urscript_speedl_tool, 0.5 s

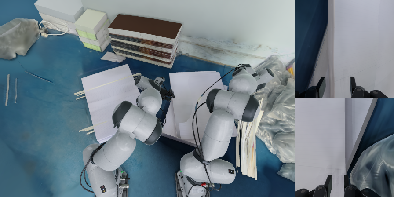R 609 1146 602, -34 94 -3, 94 34 2, 24. L 175 1139 617, 70 71 2, 71 -70 4, 45. Camera 1237, 0 88 47, 100 1 0

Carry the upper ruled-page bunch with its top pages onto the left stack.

speedl(in_tool([-0.002, 0.002, 0.007, 0.00, -0.02, 0.00]), a=5) # right
rq_move(188) # right
speedl(in_tool([-0.001, -0.006, 0.006, 0.00, 0.00, 0.00]), a=5) # left
rq_move(128) # left
